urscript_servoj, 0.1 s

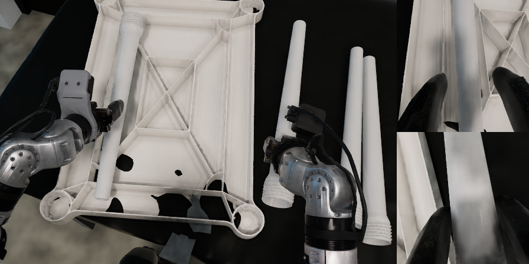R joints -48 -17 11 16 64 71 -38, 388 -93 84, 57 13 -81, 15 -99 -6, 38. L joints -13 53 4 -16 -93 50 51, 334 241 114, 75 9 -65, 26 -95 18, 42. Camera 89 -38 714, 39 15 -91, 35 -94 0
servoj([-0.8301, -0.2951, 0.1939, 0.2793, 1.1253, 1.2309, -0.6568]) # right
rq_move(120) # right
servoj([-0.2217, 0.9327, 0.0698, -0.2786, -1.6151, 0.8803, 0.8927]) # left
rq_move(104) # left

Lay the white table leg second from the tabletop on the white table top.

servoj([-0.8369, -0.1889, 0.1891, 0.2427, 1.1505, 1.2287, -0.7471]) # right
rq_move(255) # right
rq_move(103) # left
